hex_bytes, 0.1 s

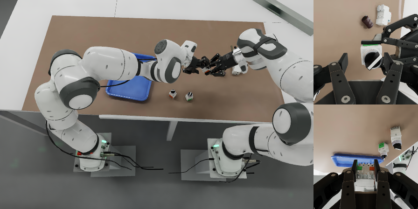R 282 873 576, -71 70 -2, 3 0 -100, 33. L 255 851 569, 70 70 14, 71 -71 1, 64. Camera 1022, 0 92 39, 100 0 0

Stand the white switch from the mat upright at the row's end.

800800800800800800FFC7FF80381280080080045C
